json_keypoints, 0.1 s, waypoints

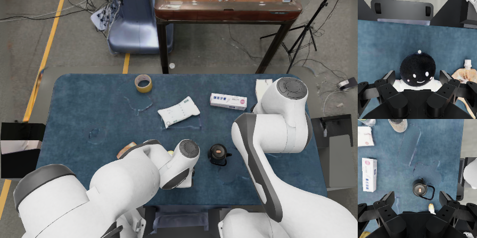R 329 -250 322, 1 -1 -100, -100 -1 -1, 85. L 196 34 74, -14 16 -98, -6 98 17, 85. Camera 51 4 1112, 38 2 -93, 3 -100 -1
{"right": {"points": [327.4, -247.8, 442.0, 381.1, -249.0, 322.5, 276.2, -250.0, 321.4]}, "left": {"points": [212.2, 15.4, 191.6, 192.7, 85.6, 82.9, 198.9, -17.4, 65.6]}}

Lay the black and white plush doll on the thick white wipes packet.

{"left": {"points": [211.0, 18.6, 174.8, 192.6, 88.2, 65.5, 196.3, -14.8, 49.1]}}
